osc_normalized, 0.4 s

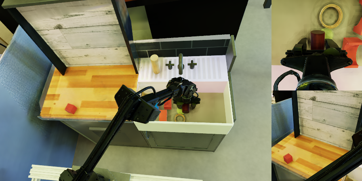R 348 -251 -78, 0 0 -100, -5 100 0, 42. Camera 11 -251 700, 44 24 -87, 15 -97 -19

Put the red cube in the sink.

[-0.009, 0.049, 0.224, -0.023, 0.006, 0.002, -0.53]
